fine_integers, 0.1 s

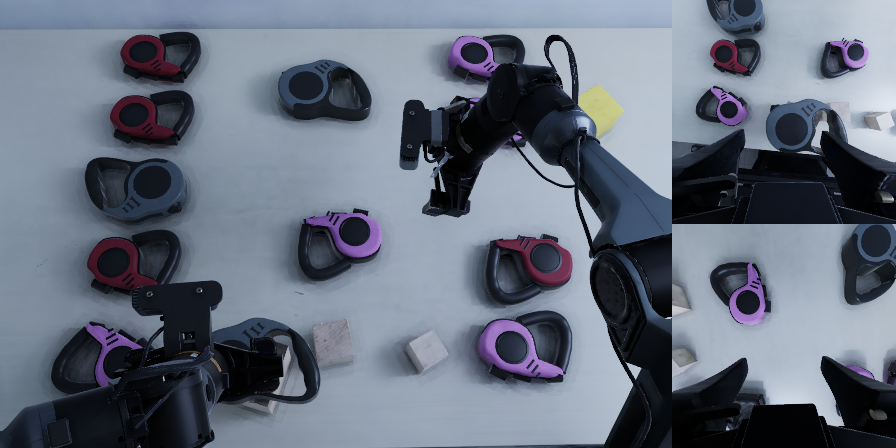R 399 -145 107, 6 27 -96, 99 -13 2, 99. L 134 129 171, 34 4 -94, 10 -100 0, 99. Camera 1 5 851, 40 -2 -92, 0 -100 2
39861,-14459,10721,-22209,-19557,-3329,9866,13381,12942,17062,-30700,-1486,-5432,9851

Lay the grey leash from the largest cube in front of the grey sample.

41284,-19682,9258,-22725,-18942,-2988,9980,11858,11607,17142,-30984,-44,-5475,9980
